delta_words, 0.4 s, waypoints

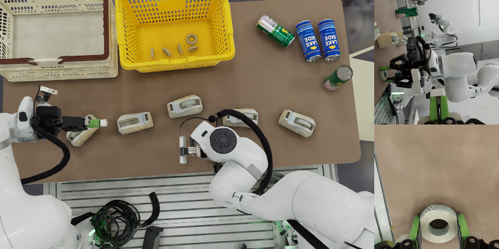R 87 1407 137, 0 100 0, -6 0 100, 44. L -273 1208 207, 100 0 6, 0 -100 0, 3. Camera 1420, -1 99 17, 100 1 0

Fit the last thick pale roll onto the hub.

R left 8 up 47 away 3 tipaway 0 close 41 L right 0 tipaway 0 close 3
